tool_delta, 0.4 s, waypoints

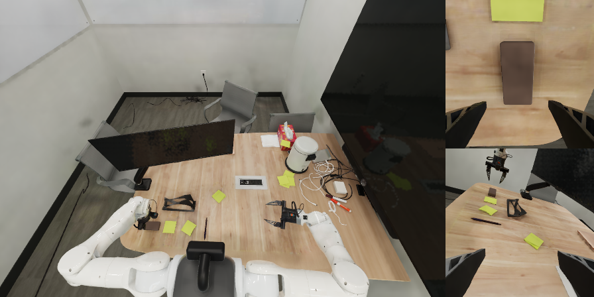R 248 1015 395, -89 36 29, 17 -34 93, 79. L -489 1145 391, -17 98 0, -4 -1 -100, 69. Camera 1246, -1 76 65, 100 1 0

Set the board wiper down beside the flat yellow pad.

R500500500500500500501 L498499488501500500501
